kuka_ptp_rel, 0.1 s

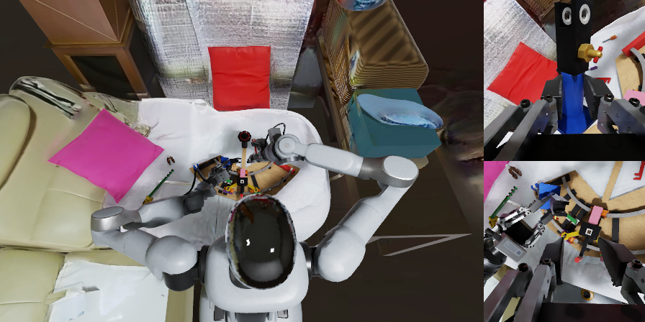R joints 34 44 -70 112 153 -28 48, 469 -18 361, 26 41 -87, 24 -90 -35, 39. L joints 10 -32 69 -106 -17 -2 -30, 524 85 259, 79 -57 -21, -55 -51 -67, 24. Camera -80 34 1396, 47 -1 -88, -2 -100 -1

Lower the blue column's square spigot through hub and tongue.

R: PTP_REL {A1 0.80, A2 0.11, A3 -0.95, A4 0.02, A5 0.15, A6 0.31, A7 -0.63}
R: GRIP(40.1)
L: PTP_REL {A1 0.25, A2 -0.14, A3 -0.14, A4 -0.35, A5 -0.64, A6 0.12, A7 -0.38}
L: GRIP(0.0)
